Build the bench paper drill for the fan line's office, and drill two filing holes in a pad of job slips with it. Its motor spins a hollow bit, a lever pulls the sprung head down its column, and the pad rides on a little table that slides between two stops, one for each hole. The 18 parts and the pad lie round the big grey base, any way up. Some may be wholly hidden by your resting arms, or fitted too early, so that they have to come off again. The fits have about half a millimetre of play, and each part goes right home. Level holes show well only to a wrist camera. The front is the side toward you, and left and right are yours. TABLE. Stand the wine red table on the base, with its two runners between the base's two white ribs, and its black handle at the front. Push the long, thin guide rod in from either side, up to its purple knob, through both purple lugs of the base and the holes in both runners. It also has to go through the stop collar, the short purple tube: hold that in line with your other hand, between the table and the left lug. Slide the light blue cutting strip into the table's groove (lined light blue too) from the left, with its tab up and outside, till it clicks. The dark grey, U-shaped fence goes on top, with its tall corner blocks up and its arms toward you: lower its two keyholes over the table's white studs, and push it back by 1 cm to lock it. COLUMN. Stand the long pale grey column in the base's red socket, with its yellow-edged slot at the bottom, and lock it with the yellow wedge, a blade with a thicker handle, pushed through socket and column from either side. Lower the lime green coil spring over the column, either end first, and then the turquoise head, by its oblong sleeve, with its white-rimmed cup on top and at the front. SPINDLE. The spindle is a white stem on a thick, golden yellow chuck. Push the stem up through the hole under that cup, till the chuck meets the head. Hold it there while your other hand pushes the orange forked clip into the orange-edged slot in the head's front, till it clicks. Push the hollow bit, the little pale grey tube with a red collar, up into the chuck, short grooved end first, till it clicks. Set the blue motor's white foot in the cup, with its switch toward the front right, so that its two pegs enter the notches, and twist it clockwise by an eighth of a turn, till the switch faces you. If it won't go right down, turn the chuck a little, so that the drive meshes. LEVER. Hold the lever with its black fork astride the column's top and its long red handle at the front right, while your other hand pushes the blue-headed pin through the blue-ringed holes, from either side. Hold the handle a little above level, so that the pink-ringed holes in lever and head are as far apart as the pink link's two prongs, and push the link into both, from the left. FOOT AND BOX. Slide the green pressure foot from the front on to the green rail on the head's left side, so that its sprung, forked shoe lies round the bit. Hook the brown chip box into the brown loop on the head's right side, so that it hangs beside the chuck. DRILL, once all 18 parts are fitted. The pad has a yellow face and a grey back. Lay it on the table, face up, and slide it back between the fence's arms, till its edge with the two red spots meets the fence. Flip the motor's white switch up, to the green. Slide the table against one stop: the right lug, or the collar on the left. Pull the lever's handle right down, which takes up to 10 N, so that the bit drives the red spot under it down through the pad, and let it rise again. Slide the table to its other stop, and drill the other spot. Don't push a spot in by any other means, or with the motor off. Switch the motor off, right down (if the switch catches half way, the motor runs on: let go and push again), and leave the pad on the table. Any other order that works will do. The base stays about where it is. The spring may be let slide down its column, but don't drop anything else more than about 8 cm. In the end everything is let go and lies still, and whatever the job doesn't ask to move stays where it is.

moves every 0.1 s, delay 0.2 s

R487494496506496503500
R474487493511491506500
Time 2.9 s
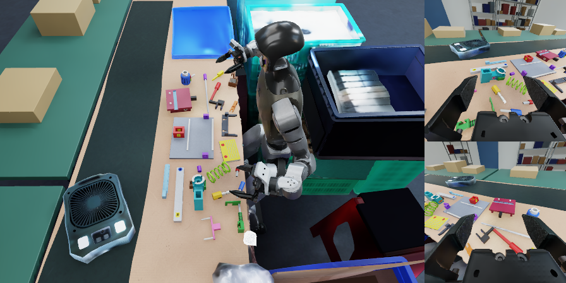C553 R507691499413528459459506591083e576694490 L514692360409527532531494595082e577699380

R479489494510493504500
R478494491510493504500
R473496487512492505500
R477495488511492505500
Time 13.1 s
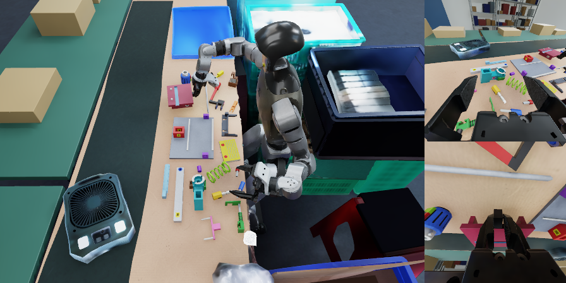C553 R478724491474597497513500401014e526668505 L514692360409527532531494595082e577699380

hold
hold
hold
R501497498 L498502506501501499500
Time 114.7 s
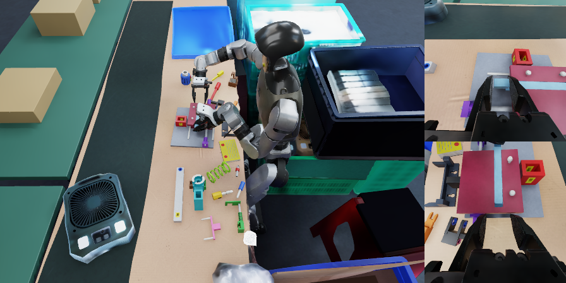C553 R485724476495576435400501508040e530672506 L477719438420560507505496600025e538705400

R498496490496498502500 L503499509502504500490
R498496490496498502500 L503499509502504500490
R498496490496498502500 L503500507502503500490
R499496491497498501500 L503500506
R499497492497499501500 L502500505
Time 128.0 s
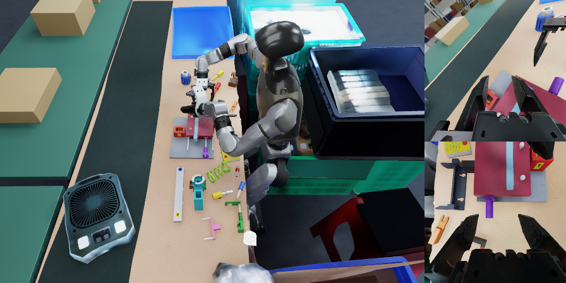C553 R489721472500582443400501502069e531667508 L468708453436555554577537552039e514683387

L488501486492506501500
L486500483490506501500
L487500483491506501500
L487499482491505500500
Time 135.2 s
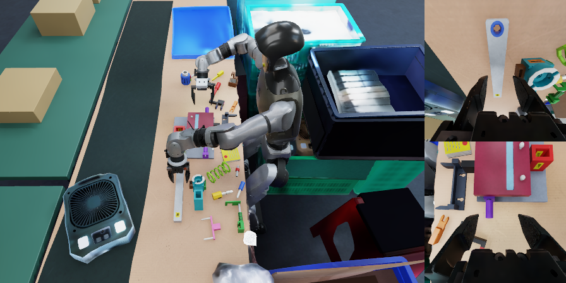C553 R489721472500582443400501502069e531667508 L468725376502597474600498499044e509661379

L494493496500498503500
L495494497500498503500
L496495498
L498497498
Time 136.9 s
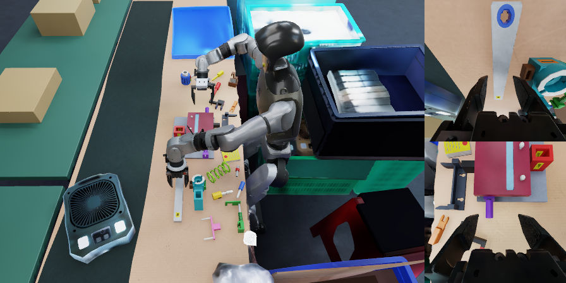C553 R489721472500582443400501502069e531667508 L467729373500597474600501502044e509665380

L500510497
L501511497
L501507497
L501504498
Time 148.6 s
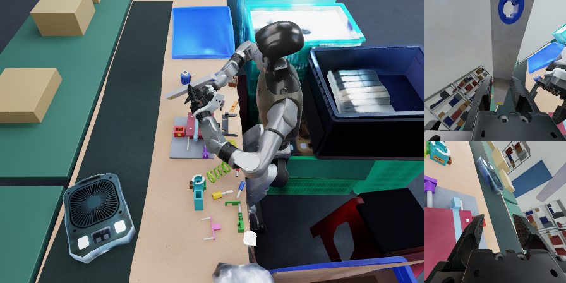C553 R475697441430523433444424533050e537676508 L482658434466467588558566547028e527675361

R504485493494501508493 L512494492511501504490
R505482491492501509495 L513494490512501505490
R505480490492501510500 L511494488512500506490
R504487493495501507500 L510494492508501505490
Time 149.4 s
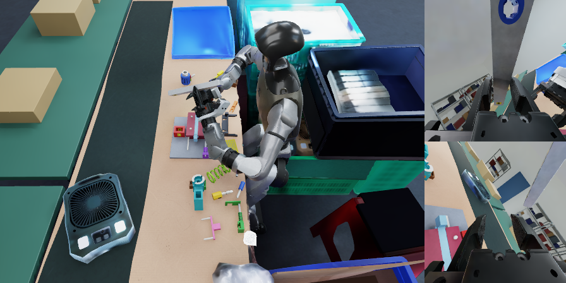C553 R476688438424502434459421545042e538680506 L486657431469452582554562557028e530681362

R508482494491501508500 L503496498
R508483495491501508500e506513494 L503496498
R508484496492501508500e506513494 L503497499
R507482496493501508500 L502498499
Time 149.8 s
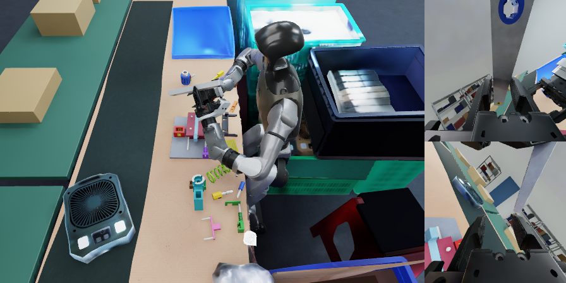C553 R477682437423489437467422554042e538683505 L486656430469451581554562558028e530681362

R507484497494501507500
R507486497494501506500
R507488498494501505500
R507489497494500505500
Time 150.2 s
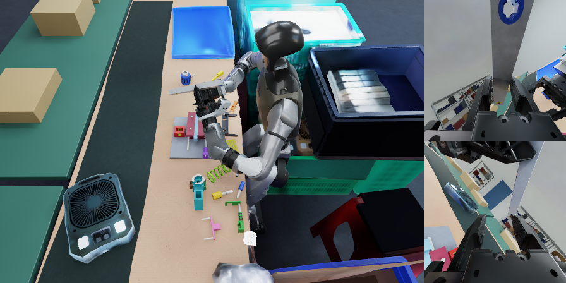C553 R478678437423479440475424560042e540686504 L487656430470450581554561558028e530681361

R507490497494500505500
R507491497495500504500
R506493498496500503500
R506493498496500503500
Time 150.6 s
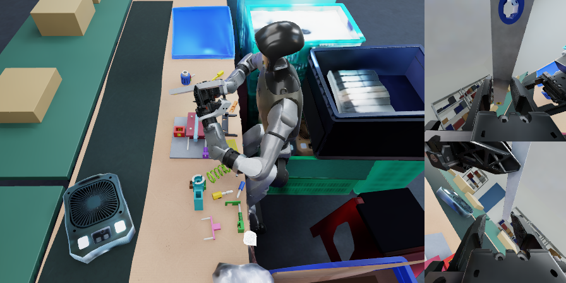C553 R479674437423471443480427565042e540687503 L487656430469450581554561558028e530681361

R507492497496500503500
R507493496496499503500
R506494497495500503500
R506494498495500503500
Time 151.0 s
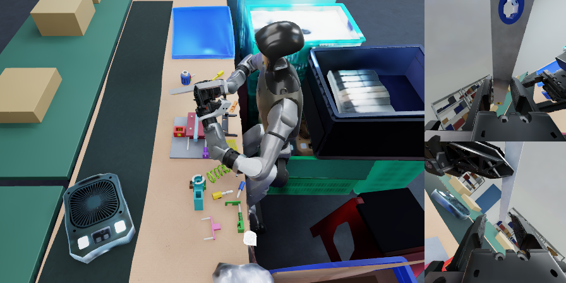C553 R480672437423467446483428567042e540688502 L487656430469450581554561558028e530681361

R506495498495500504500
R506495498495500504500
R506494498494500504500
R506494498494501504500
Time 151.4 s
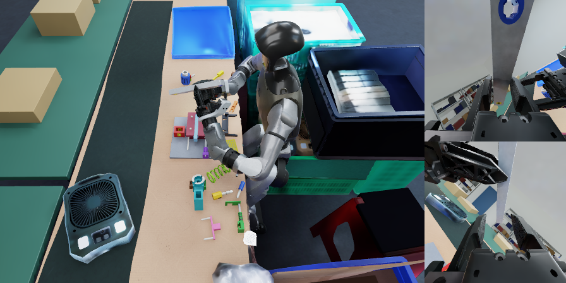C553 R481670437424461449487431572042e540689501 L487656430469450581554561558028e530681361

R506494498495501503500
R505497498497500502500
R504499498
R505499497
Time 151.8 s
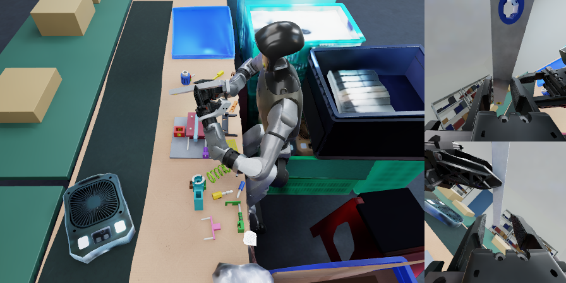C553 R481668438424456453491435575042e541691500 L487656430469450581554561558028e530681361

R504500497
R504500497
R504499497
R503499498
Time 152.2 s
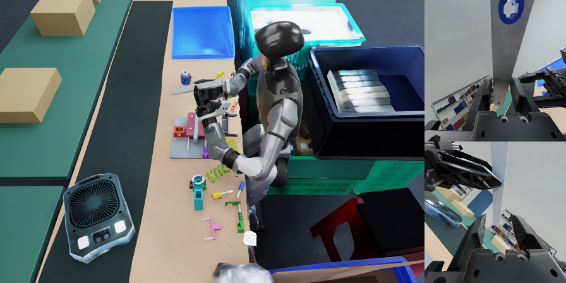C553 R481668437424455452491435575042e541691500 L487656430469450581554561558028e530681361

R502499499
hold
hold
R493494495
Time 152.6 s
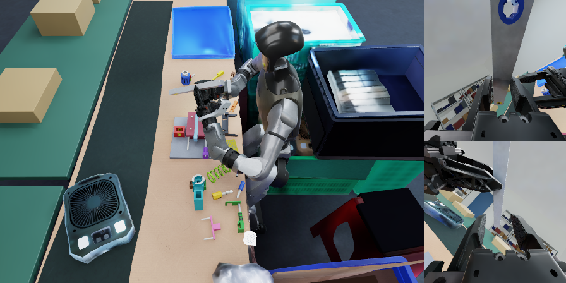C553 R482668437425455452491435576042e540692499 L487656430469450581554561558028e530681361

R486489489499499501500
R484490489
R485497494
R489500497
R492499499
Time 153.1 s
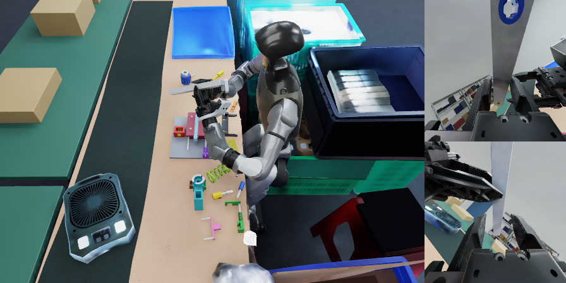C553 R479664433427453451491436576042e536692496 L487656430469450581554561558028e530681361

R493499499
R493498499
R492497498
R492498498
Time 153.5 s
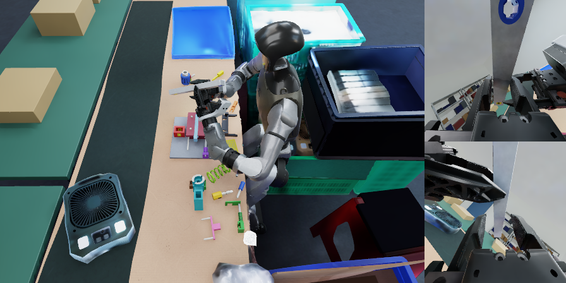C553 R477664432426453451491436576042e534693495 L487656430469450581554561558028e530681361

R492498499
R494499500
R495499501
R496500501
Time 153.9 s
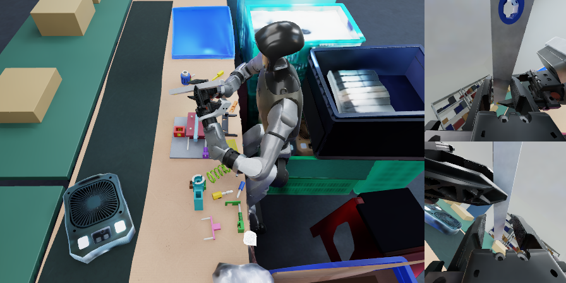C553 R476663431426453451491436576042e533693494 L487656430469450581554561558028e530681361

R497500501
R497499501500501499460
R497499500500500499460
R498499500500500499473
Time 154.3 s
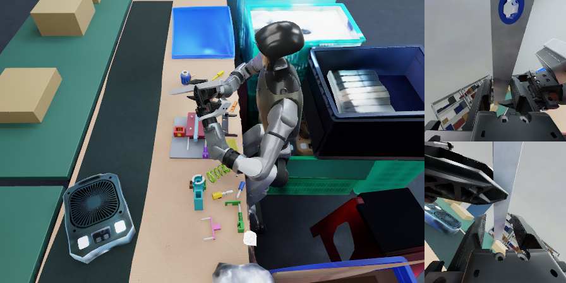C553 R475663431426454452491435576028e533693494 L487656430469450581554561558028e530681361

R500500499500500500482
R500500500500500500482
R500500500500500500482
hold
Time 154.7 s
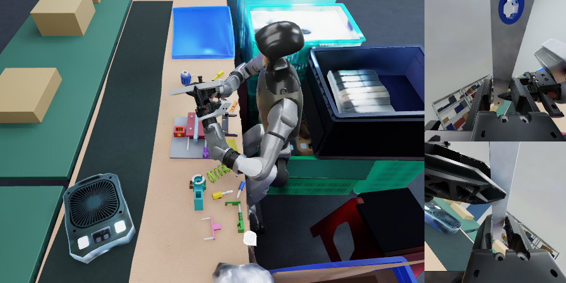C553 R475663431425454452491436576018e532693494 L487656430469450581554561558028e530681361

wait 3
L500500501500500501515
L500500501500500501515
L501502497499500500512
L500506493
L500507491
L500506491
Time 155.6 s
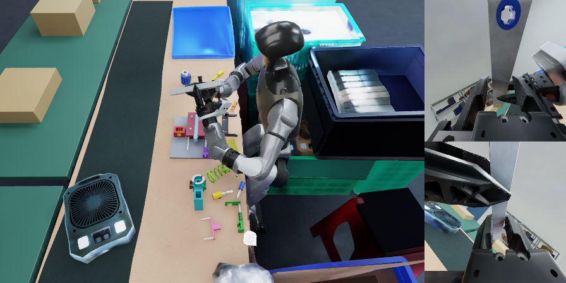C553 R475663431425454452491435576018e532693494 L488656429470450581554561557041e531681361

L499506491
L499506491
L499505493
L499504493
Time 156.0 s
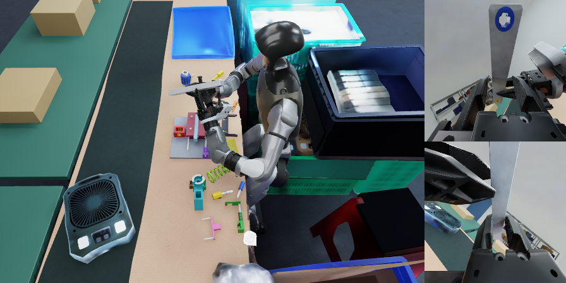C553 R475663431425454452491435576018e532693494 L489657427471450581555561557041e532681360

L499505494
L499505493
L499505493
L499505493
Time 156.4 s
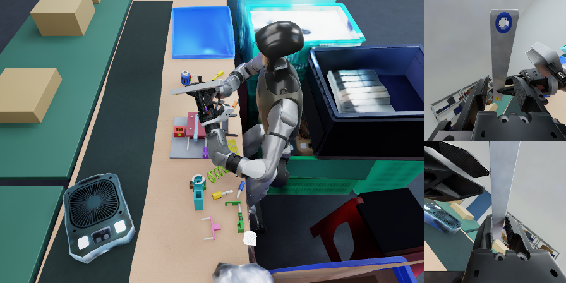C553 R475663431425454452491436576018e532693494 L489658425471450581555561557041e534681359

L498505494
L498505494
L498506493
L499506493
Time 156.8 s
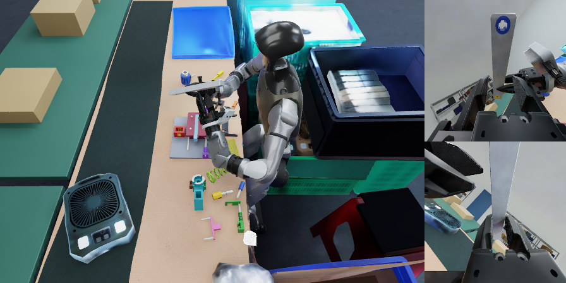C553 R475663431425454452491436576018e532693494 L490659424471450581554561557041e534681359

L499505493
L499505494
L498504495
L497503497
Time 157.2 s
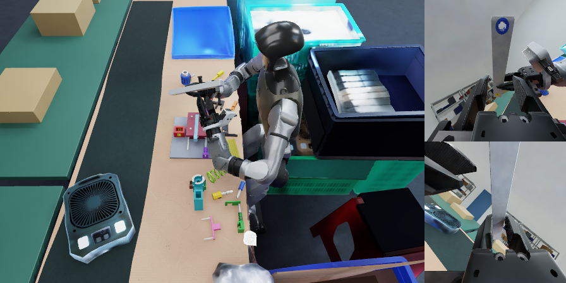C553 R475663431425454452491436576018e532693494 L491660422471450581554561557041e535681359

L497503498
L497503498
L497503498
L497502498
L498501498
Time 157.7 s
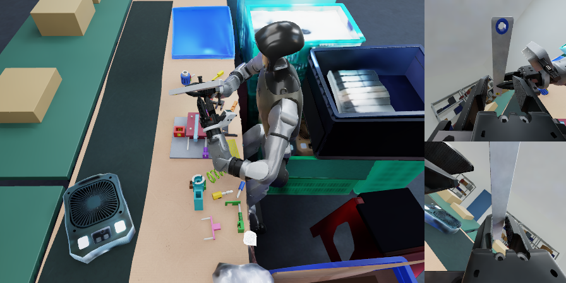C553 R475663431425454452491436576018e532693494 L491661422471450581554561557041e536681358

L498501499
hold
hold
hold
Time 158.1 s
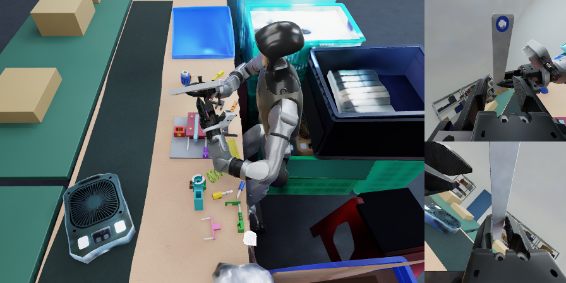C553 R475663431425454452491436576018e532693494 L490661421470451581554561557041e536680358

hold
L498505498500499498500
L496510496500499495500
L495514494500498493500
L496515494500499493500
L496516494499499493500
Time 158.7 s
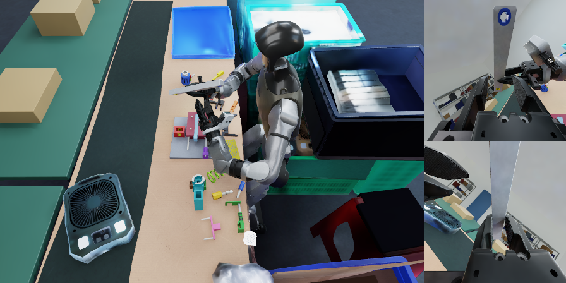C553 R475663431425454452491436576018e532693494 L488664420465452581556558559041e536681358

L496514494499499494500
L495514495499499493500
L494515496499499492500
L493516497499499491500
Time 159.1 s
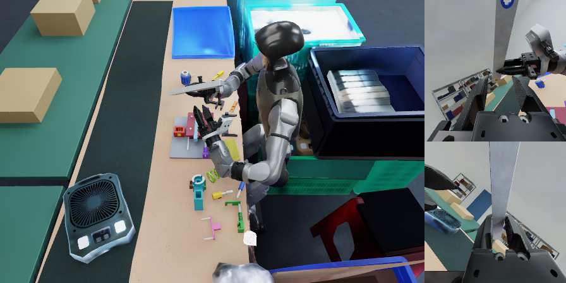C553 R475663431425454452491436576018e532693494 L486668418460455580559554560041e538682358

L493516497499499491500
L492517497499499491500
L495512498499499494500
L494512499499499493508
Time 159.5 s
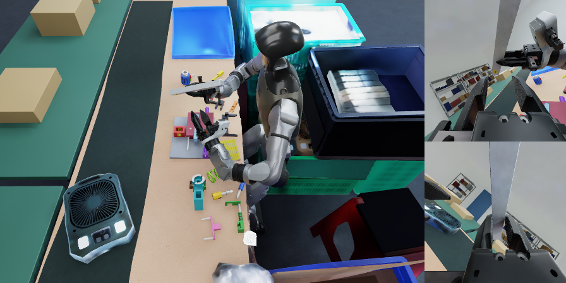C553 R475663431425454452491436576018e532693494 L484673417454460579563548561041e538682358

L494514499499499492508
L492516498499499491500
L492517498499499491500
L492517499499499491500
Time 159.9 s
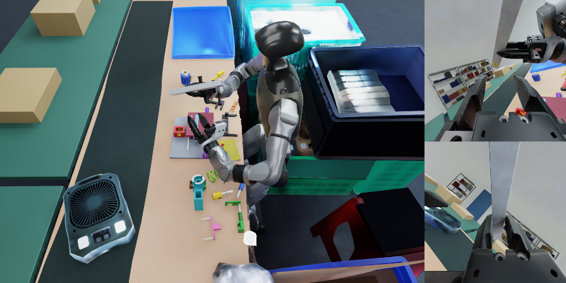C553 R475663431425454452491436576018e532693494 L482677416450464579566543562048e538682358

R498499501498501498490 L492516499499499491505
R495498503496501496490 L492516499499499491505
R493496504494502495490 L491515499499499491500
R493495505493502495490 L491515500499499491500
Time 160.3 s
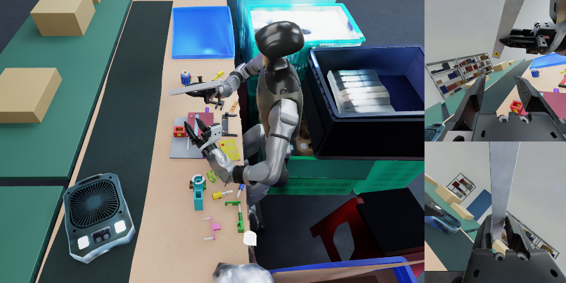C553 R474663432424455453490437577018e532693493 L478683415444471578569535563053e538683359

R493496504493502495490 L492515500499499491500e502505502
R493498505494502494490 L492515500498499491505e503505502
R493500505494503494490 L491513499499498491505
R493501505494503494490 L490512499499498492500
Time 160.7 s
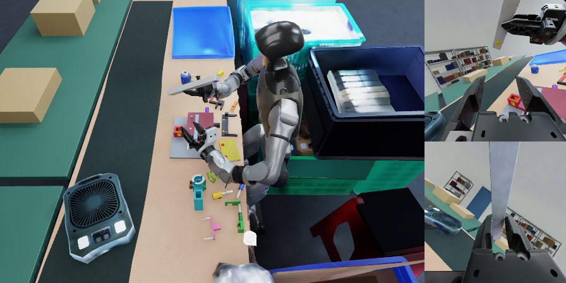C553 R472662433420456458488444582018e532694491 L475689415440479577572528564055e538684360

R492502505493503494490 L491513500499499491500
R493502505494502494490 L492514500499499492500
R493504505494503494490 L492515500499499491505
R492506505494503494490 L492515500499499491505
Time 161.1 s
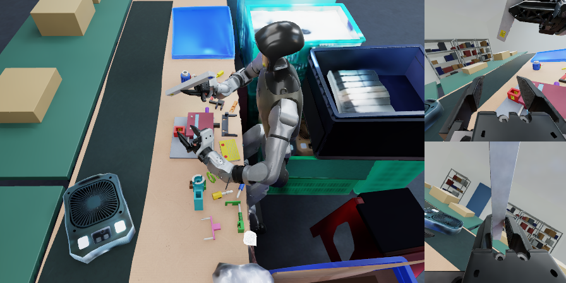C553 R469663434416459464486451586018e532696488 L471693414435486575572520566058e537685360

R492507505494503493490 L491514500499499491500
R492509505494503493490 L491515501499499491500
R493509505495503493490 L492514501499499492500
R493510504495503493490 L492514501498499492506
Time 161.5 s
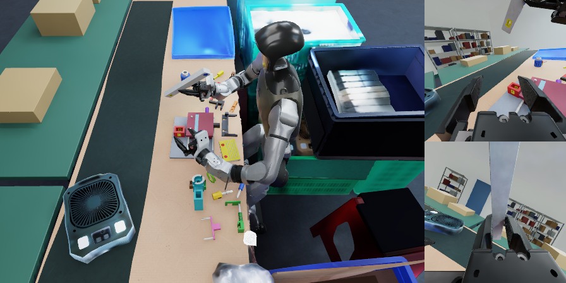C553 R467664435412463469486459590018e532697486 L468698413432493573572512568062e536685361

R493510504495503493490 L492514500498499491506
R493511504495503492490 L491514500499499491500
R494512504495503492490 L491515501499499491500
R495512504495503492490 L492514501499499492500
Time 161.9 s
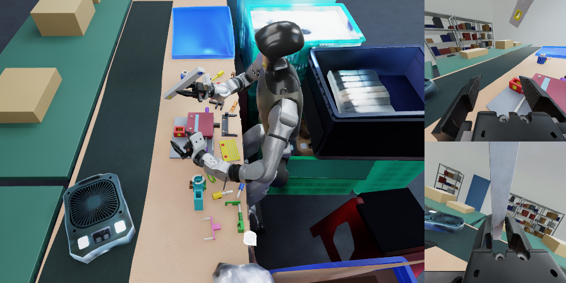C553 R465667437409468474486465593018e532698484 L465703413430502571571505570068e535686362

R495512503495503493490 L492514500499499491500
R495512502495503493490 L492514500499499491500
R495513502496503492490 L491514500499499491500
R495514502496503492490 L491514501498499491500
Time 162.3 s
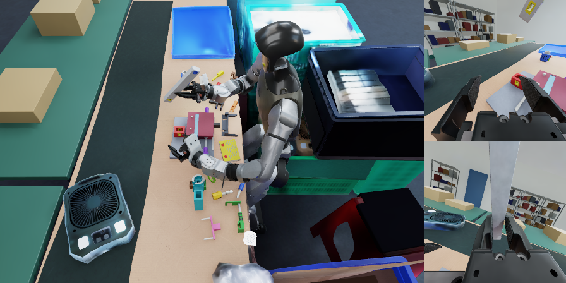C553 R463670438406473479487472595018e533700482 L462708413429509570570499571068e533686363

R496513502496503492490 L491513500499499492500
R497514502496503492490 L492514500499499492500
R497516501496503492490 L491514500499499491500
R497517500496503491490 L491514500498499491500
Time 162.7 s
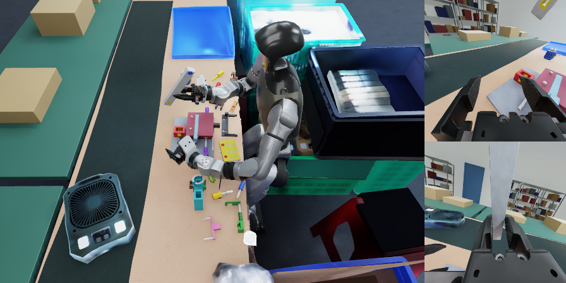C553 R461674439403482485489479597018e533701478 L458713412429518568567491573068e530686365

R497517500495502491490 L491514500498499491500
R498514500496502492490 L492513499499499492500
R499516499496502492490 L495507500499500496500
R500518498496502491490 L498502500
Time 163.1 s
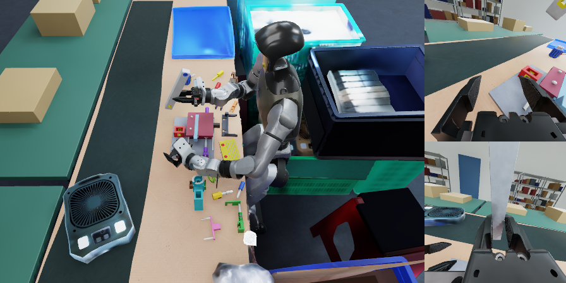C553 R460679440401490490491485598018e534702475 L455718412430526566564484575068e528686367

R500520498496502490490
R500520498496502490490 L500498502
R500514498498501493490e506503489 L500498502
R501514497498501493490e506503489 L500498502
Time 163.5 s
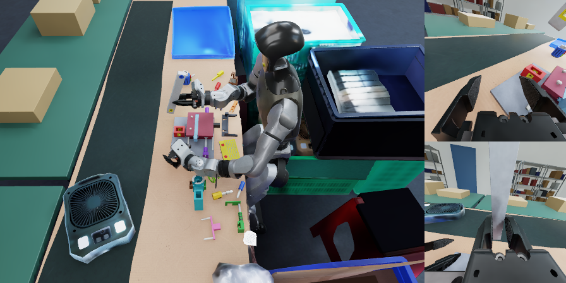C553 R460684440400499493493490599018e535703473 L455719412430528566564483575068e527687368

R502515497498502493490 L500498501
R502516497498502493490
R502516497498502493490
R502514496498501493490
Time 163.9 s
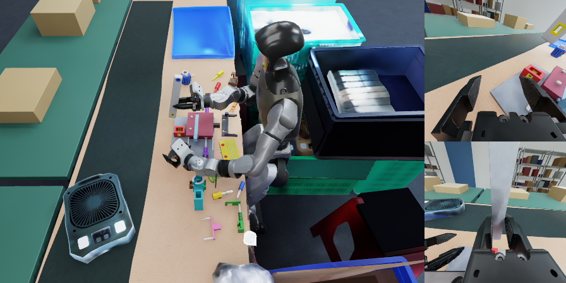C553 R460690440400509496496495600018e537704469 L455719412430528566564483575068e527686368

R503513495499500494490
R503512495499499495490
R504511494499499495490
R504510493498499496490
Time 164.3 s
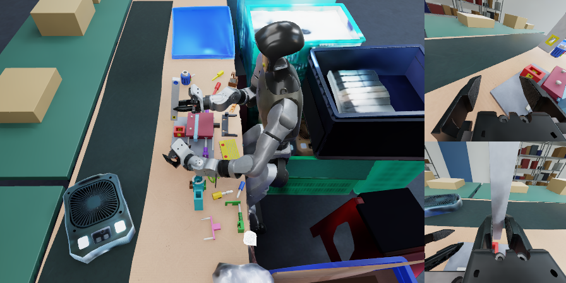C553 R460693440401514499499496600018e538704467 L455719412430528566564483575068e527686368

R503509493498499496490
R503509494499499497490
R503507494499499497490
R503507494499499497490
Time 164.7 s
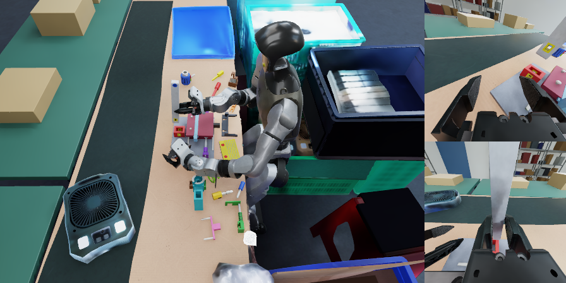C553 R461697440402519500500498600018e539704466 L455719412430528566565484575068e527686368

R503507493499499497490
R503507493499498497490
R504507493499498497490
R504507493498498497490
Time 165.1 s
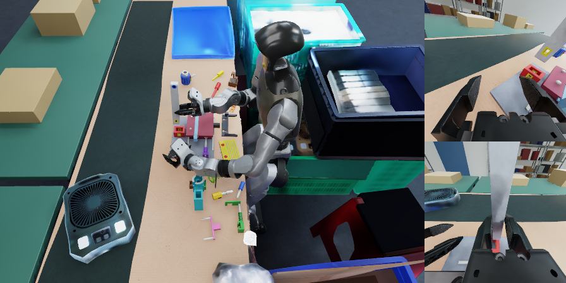C553 R461699440402522502501498600018e539704465 L455719412430528566565484575068e527686368

R504508493498499497490
R503507493499499497490
R503506493499499498490
R503506493499498498490
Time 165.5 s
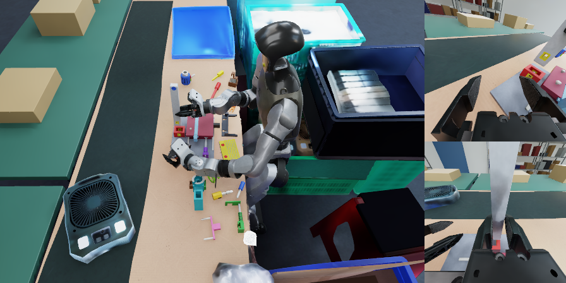C553 R461701440403525502502499600018e540705465 L455719412430528566565484575068e527686368

R503504492499498498490
R503502492
R503501493
R502500493
